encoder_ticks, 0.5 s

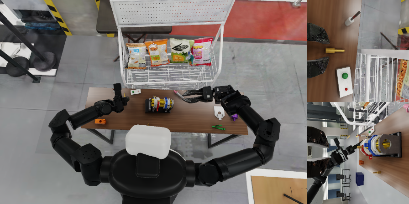R joints 87 -110 -64 -89 109 21 -65, 430 -182 279, -5 94 -34, -100 -6 0, 21. L joints -55 54 -81 -104 113 14 56, 501 225 42, 50 3 -87, 9 -100 1, 30. Camera 4 -26 1327, 35 2 -94, 5 -100 -1
3037,794,1316,1031,3283,2286,1310,21,1426,2665,1124,869,3335,2207,2686,30

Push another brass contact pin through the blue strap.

3037,794,1316,1031,3283,2286,1310,21,1428,2649,1118,898,3327,2209,2670,26
